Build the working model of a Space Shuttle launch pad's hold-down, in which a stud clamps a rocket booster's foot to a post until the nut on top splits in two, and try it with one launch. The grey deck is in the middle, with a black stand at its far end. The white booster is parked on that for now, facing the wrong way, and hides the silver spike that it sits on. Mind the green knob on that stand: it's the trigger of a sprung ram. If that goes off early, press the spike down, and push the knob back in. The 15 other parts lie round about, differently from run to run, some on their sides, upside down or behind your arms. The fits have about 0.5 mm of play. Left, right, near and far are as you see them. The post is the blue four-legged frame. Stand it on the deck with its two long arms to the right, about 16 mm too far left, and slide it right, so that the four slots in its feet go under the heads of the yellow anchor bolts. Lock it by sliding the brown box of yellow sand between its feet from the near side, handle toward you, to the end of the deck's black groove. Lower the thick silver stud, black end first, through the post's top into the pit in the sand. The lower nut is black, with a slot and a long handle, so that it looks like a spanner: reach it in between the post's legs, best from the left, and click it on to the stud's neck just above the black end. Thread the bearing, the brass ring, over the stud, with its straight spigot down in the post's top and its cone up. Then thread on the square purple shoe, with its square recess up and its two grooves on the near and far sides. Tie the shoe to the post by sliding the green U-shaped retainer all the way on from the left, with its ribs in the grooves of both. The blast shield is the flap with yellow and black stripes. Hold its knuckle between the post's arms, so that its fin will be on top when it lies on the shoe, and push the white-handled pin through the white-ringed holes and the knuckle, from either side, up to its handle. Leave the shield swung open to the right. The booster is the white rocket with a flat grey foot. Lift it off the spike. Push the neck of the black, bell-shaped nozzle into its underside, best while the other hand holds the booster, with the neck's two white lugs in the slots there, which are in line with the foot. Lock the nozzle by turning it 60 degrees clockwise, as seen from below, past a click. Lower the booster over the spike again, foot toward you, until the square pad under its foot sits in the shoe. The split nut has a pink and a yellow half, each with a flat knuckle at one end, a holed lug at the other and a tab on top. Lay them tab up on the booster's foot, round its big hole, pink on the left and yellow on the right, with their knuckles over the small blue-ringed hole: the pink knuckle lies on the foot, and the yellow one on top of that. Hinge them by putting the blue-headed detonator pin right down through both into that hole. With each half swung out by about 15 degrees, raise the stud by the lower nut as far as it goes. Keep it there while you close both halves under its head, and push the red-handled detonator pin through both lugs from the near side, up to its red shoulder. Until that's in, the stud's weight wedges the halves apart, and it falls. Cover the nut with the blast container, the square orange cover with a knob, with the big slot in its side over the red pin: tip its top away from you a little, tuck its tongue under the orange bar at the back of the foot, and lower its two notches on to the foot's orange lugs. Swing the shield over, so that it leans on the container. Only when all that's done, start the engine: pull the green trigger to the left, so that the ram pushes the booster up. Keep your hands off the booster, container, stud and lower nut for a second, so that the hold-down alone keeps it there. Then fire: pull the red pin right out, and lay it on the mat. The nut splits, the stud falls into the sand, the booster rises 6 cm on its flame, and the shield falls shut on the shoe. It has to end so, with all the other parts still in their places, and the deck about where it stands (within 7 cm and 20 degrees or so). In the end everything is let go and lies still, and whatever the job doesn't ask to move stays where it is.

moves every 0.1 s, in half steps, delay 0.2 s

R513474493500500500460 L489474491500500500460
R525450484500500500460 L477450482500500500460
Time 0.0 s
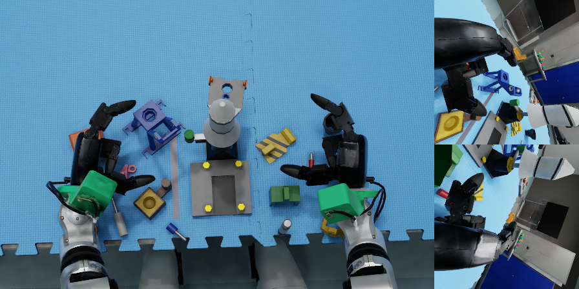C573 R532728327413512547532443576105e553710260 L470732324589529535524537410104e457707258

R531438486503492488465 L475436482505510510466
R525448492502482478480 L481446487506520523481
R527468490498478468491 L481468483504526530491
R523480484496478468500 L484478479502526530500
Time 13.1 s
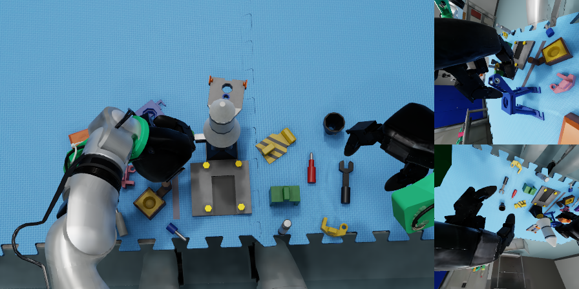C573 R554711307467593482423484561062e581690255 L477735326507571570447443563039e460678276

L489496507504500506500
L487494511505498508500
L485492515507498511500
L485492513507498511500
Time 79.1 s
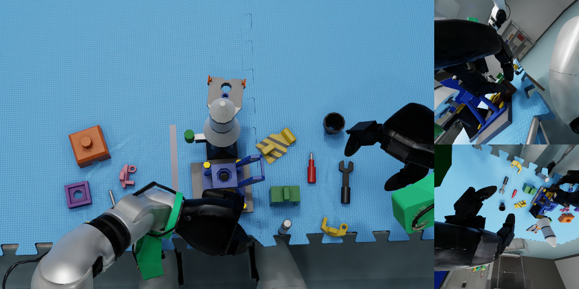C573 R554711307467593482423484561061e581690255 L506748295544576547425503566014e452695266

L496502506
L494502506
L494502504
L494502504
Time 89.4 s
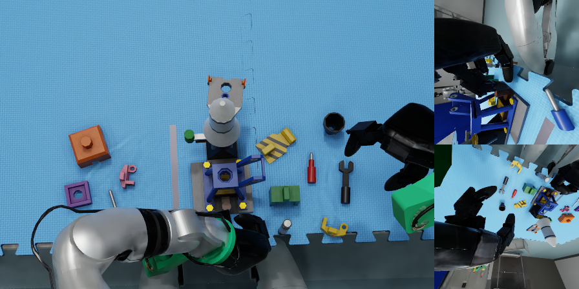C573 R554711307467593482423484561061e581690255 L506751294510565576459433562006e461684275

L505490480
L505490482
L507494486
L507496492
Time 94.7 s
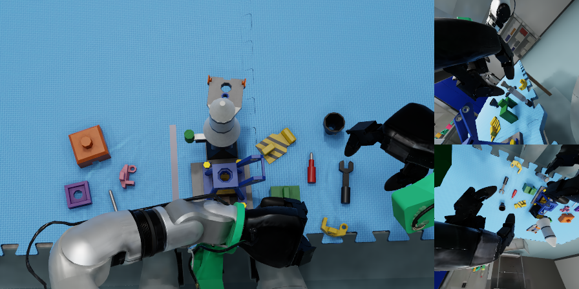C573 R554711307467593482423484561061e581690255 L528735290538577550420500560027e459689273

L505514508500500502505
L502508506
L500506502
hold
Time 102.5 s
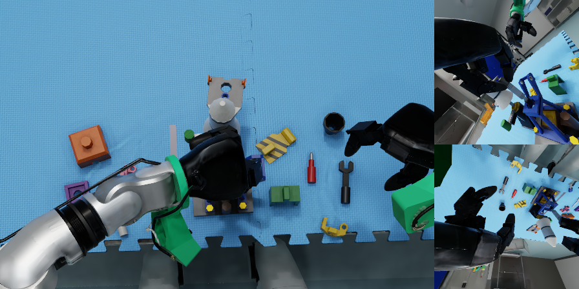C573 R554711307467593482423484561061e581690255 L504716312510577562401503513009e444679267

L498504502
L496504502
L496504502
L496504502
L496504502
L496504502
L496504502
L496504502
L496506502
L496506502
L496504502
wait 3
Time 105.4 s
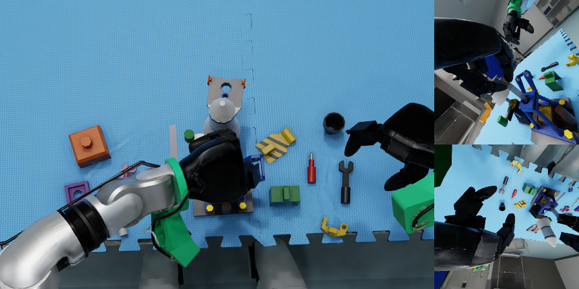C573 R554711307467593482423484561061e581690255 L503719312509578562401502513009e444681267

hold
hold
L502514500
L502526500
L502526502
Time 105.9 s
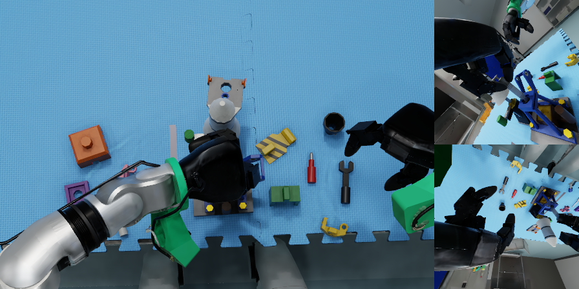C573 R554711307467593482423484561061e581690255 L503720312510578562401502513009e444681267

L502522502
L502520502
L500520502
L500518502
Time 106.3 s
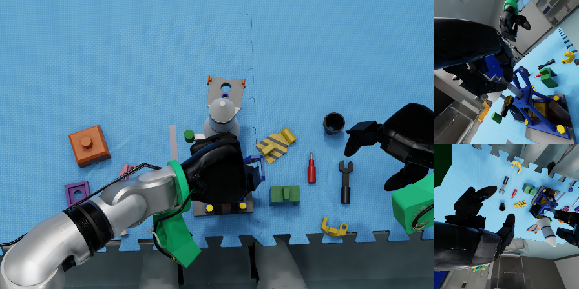C573 R554711307467593482423484561061e581690255 L504724312509579561401502513009e445683267

L500512502
L502510500
L502510500
L502510500
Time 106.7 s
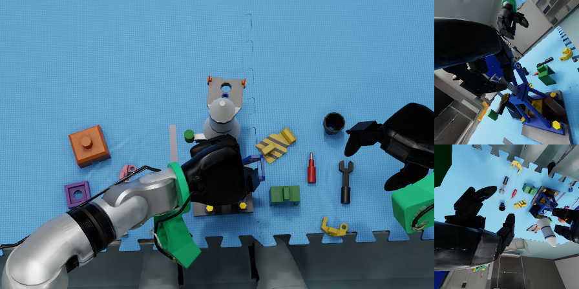C573 R554711307467593482423484561061e581690255 L503727312509579561401502513009e446685267

L500512500
L500508500
hold
hold
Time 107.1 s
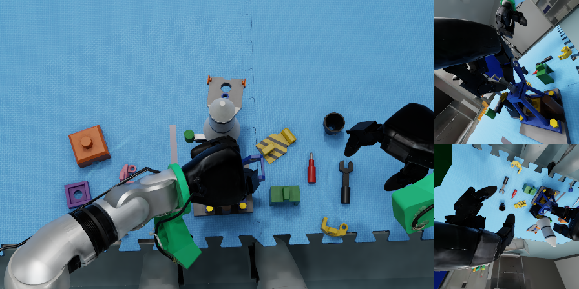C573 R554711307467593482423484561061e581690255 L503729312509579561401502513009e446685267

hold
L502500500500500500530
L502500500500500500530
L500500500500498500521
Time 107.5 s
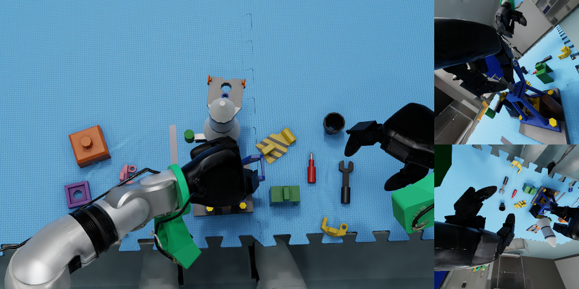C573 R554711307467593482423484561061e581690255 L503729312509578561401502513010e446686267

L500500500500500500515
L500500498500500500510
L500500498500500500508
L502500498500500500507
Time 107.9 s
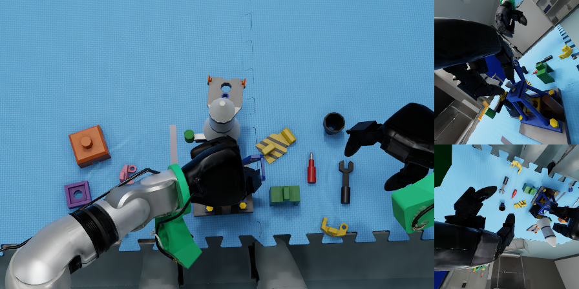C573 R554711307467593482423484561061e581690255 L503729312509578562401502512025e446686267

L500500498500500500506
L500500498500500500505
L500500498498502500505
L500500498498500500505
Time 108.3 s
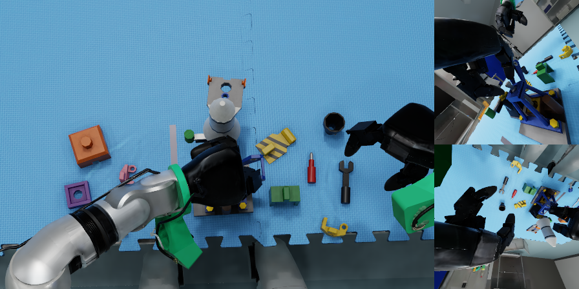C573 R554711307467593482423484561061e581690255 L504729312509578562401502512027e446686267

L500500498500500500505
L500498498500500500505
L500498500500502500505
L500500500500500500505
L500500500500500502505
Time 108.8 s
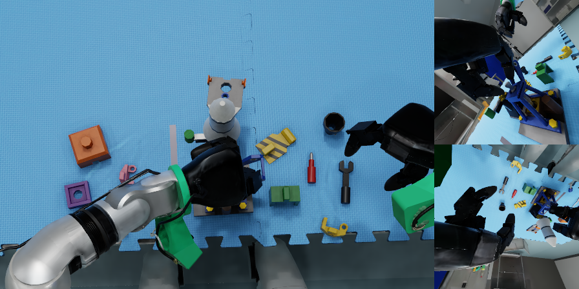C573 R554711307467593482423484561061e581690255 L504729312509578562401502512027e446686267

L502498498500502500505
L502498498500502500505
R500520502511492493469 L499474480500502500505
R500538504521484486469 L493452461498500500505
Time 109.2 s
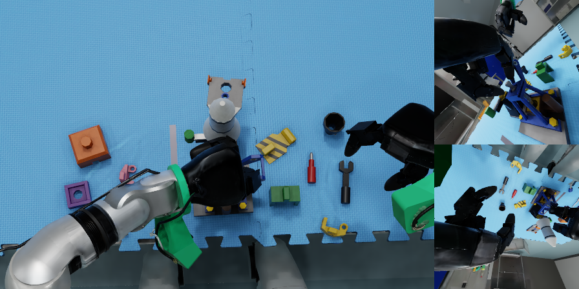C573 R554711307467593482423484561061e581690255 L503729312509578562401502512027e446685267

R502534504517486487478 L499456466498500498505
R502538502517484485491 L488468479487494489505
R502544504523482484500 L464480493475484486505
R500554504528478480500 L448480492467478484505
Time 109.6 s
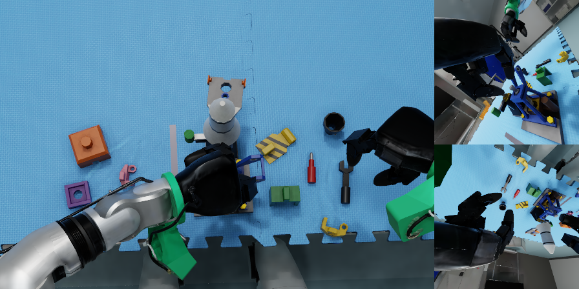C573 R554716308473596489418483555033e580692256 L501724308508579561401501511027e442683264

R502556504528476478500 L447482490463478481505
R504556504528478478500 L447482490463478479505
R504556506530476478500 L442482494463476479505
R504554506530476476500 L446482492461476479500
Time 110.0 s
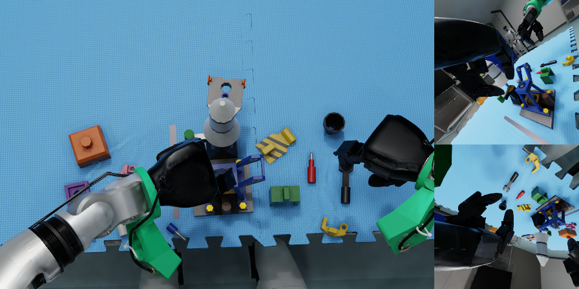C573 R553723309482598500411484543032e579694257 L493722308507587550400509499027e438680261

R504558504528476476500 L442482494461474479500
R502556504528478476500 L444482492463476479500
R502562502528478476500 L444478494465476479500
R500560504528476476500 L442478496465476479500
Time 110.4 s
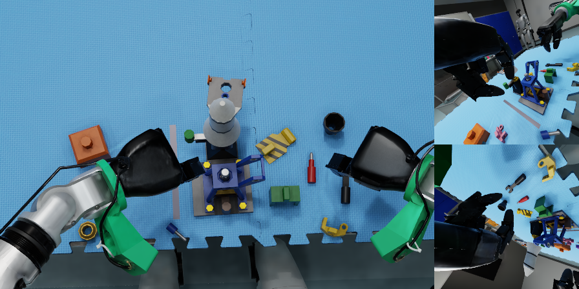C573 R554734310494598519404489526032e577696256 L481720306510595529404517478028e434676256

R502560506530476476500 L442478496463474479500
R501558510521482482500 L440478496463474479500
R501556512513488487500 L440478496465474479500
R502540506505494492500e493494518 L460482497477484484500
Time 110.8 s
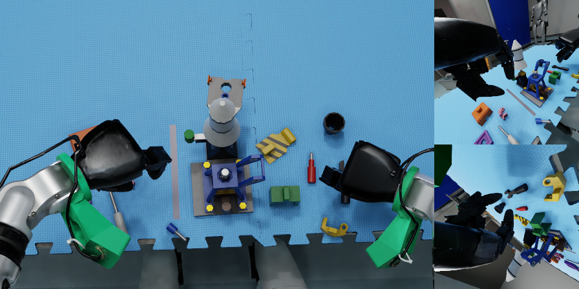C573 R554743311502594535401497513032e576698255 L470717306517598510410519460028e432674254

R502520502500496496500e503488512 L464484497481484485500
R498508498 L464484497481484487500
R492506497 L464484499481484487500
R498504498 L474488500487488489500
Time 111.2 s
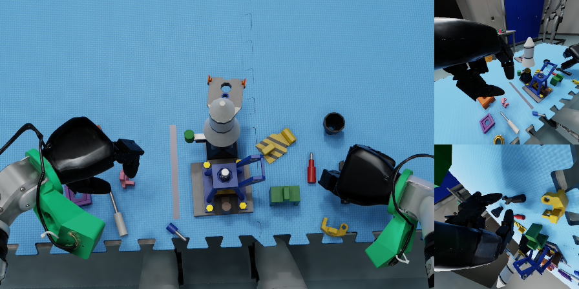C573 R555749312505592539400501509032e575698257 L462715305524597498417519447028e432673254

L478488500489490491500
Re508488503 L480490499491492491500
Re508486505 L480492499491492491500
L482490499493492491500
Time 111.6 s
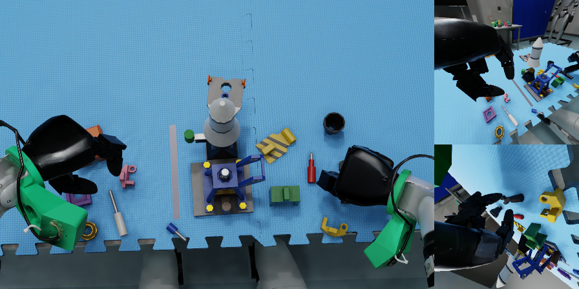C573 R554749312504592538400501509032e575698258 L458714304528595490422517440028e432674254

R494504496 L480492499490492493500
L480492499490492493500
L484492501492492493500
L488494499496494496500
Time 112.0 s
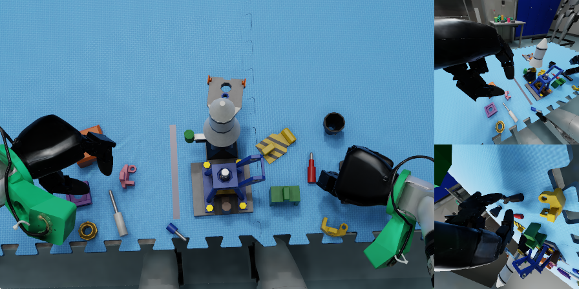C573 R554749312504592538400501509032e576696258 L455714304531594486425516436028e433675255

L494496500
L496496498
L496496500
L498496500
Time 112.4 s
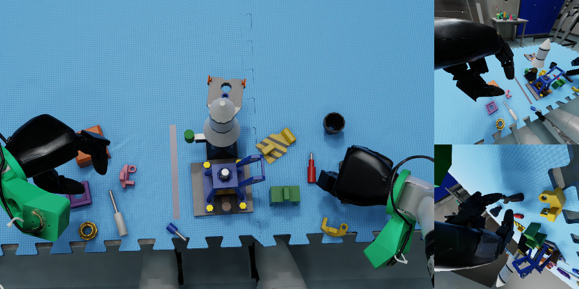C573 R554749312504592538400501509032e576696258 L453713304533593484426515434028e433675255

L496496500
L496498500
L498498500
L496496500
L496496500
L496496500
L496496500
L496496500
R500490494514500499488 L496496500
R499480486528500498488 L496496500
R494482496526500502491
R489488511518500503500
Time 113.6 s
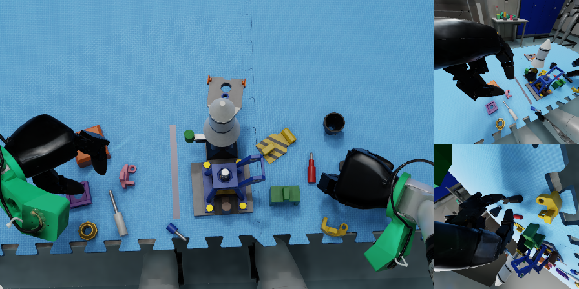C573 R555750310505591541400502509027e577696256 L453713304533593484427515434028e433675255

R497502518510500503500
R503512512
R505514508
R502510502
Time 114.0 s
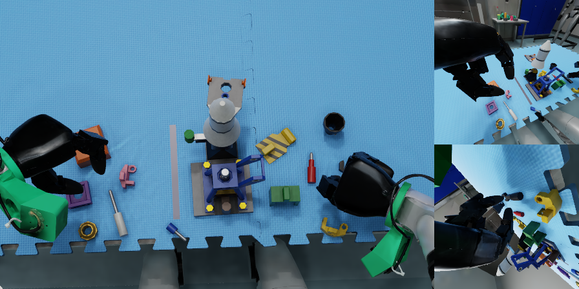C573 R554748311504587550400499509022e578697253 L453713304534593485427516434028e433675255

R500504500
hold
hold
R500510506
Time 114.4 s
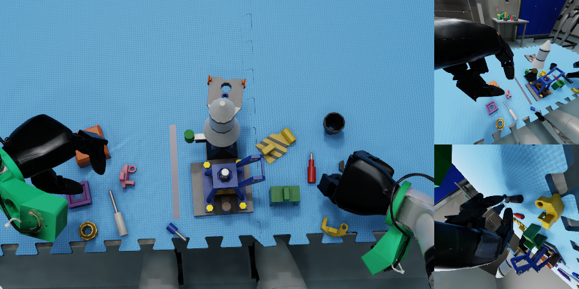C573 R554749312504586550400499509022e577698254 L453713304534593485427516434028e433675255

R499518510500500498500
R503522510
R506522506
R506516506
R504516506498500496500e493494519
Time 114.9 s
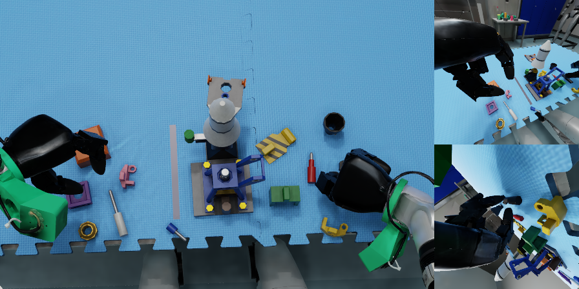C573 R554752313504586551400499509022e575699256 L453713304534593485427516433028e433675255

R502516506e493494519
R500516506
R502514500
R504508498
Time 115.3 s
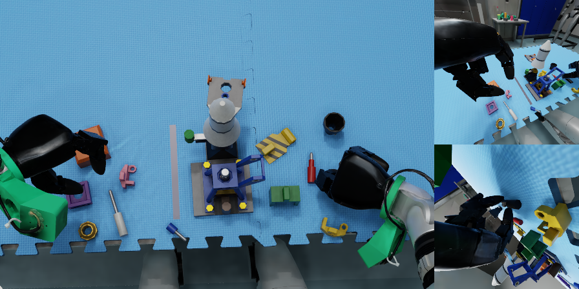C573 R554754315505586550400501509022e574698258 L453713304534593485427516433028e433675255

R502506498
R502504498
R502504498
R502504498
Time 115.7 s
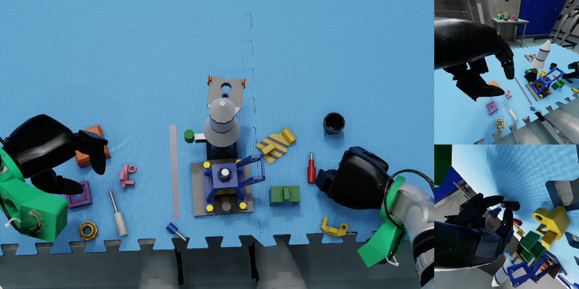C573 R554755315505586550400501509022e573699259 L453713304534593485427516433028e433675255

R502504498
R502504498
R502504498
R502504498
R502504498
R502504498
hold
R502504498
R504504498
R502504498
R502504498
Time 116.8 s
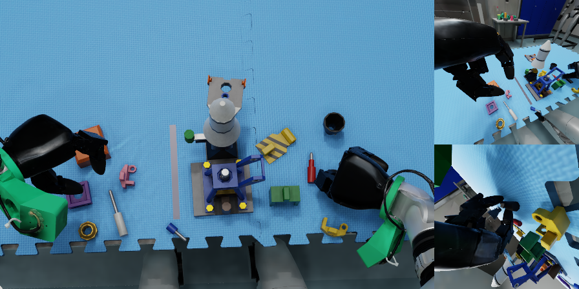C573 R554755315505586550400500509022e573699259 L453713304534593485427516433028e433675255

R502504498
R502504498
R502504498
R502504498
R502504498
R502502498
R502502498
R502504498
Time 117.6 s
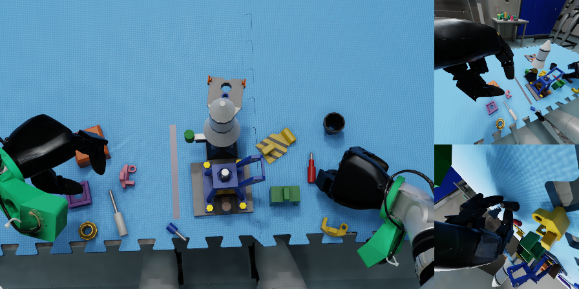C573 R554755315504586550400500509021e573699259 L453713304534593485427516433028e433675255

R502502498
R502504498
R502504498
R502504498500500498480
R502502498500500498480
R502506494498500498489
R503506492496498500495
R503506492496498500495
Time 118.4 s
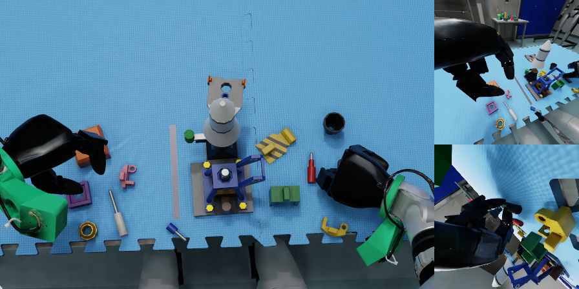C573 R554754316505585552400500509009e573699260 L453713304534593485427516433028e433675255

R503506492496498500495
R503504492
R503504492
R501504492
